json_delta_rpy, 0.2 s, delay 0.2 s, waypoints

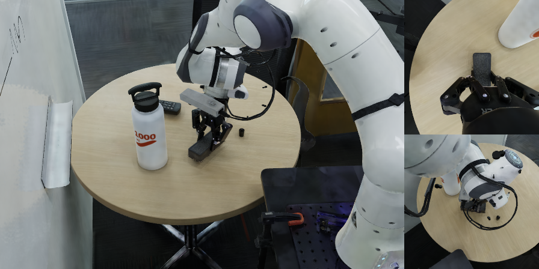R 456 333 35, -26 21 -94, 68 73 -2, 47. Camera -588 398 1010, 74 -4 -67, -6 -100 -1

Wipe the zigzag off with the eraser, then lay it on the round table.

{"arm": {"position": {"x": 1.7, "y": 6.8, "z": -9.9}, "rotation": {"roll": 1.3, "pitch": -0.4, "yaw": -0.4}, "grip": 0.09}}
